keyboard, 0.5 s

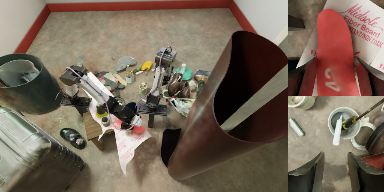R 134 1055 804, -25 83 51, 91 2 42, 38. L -75 955 378, 60 76 -23, -35 0 -94, 63. Camera 1264, 0 84 55, 100 0 0

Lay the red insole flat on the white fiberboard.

R> x1 L> a3 f11 w1 i1 j1 x35
